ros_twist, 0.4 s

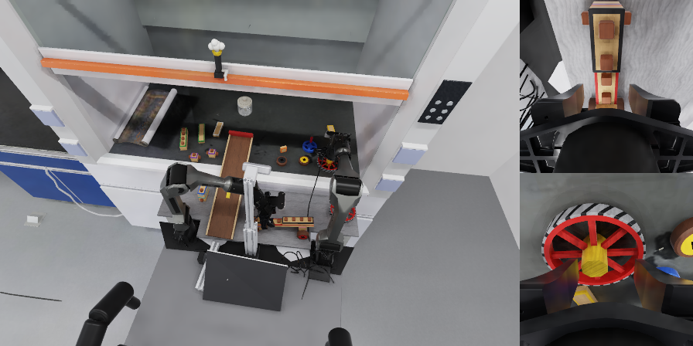R 407 -278 66, 37 4 -93, 1 100 5, 53. L 72 -65 34, -1 -39 -92, 100 7 -4, 57. Camera -461 -101 1108, 57 10 -82, 17 -98 1

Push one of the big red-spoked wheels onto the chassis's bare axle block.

right_twist: {linear: {x: 0.001, y: 0.002, z: -0.002}, angular: {x: 0.02, y: 0.01, z: 0.00}}
right_gripper: {position: 0.054}
left_twist: {linear: {x: 0.000, y: 0.000, z: 0.000}, angular: {x: 0.00, y: 0.00, z: 0.00}}
left_gripper: {position: 0.058}
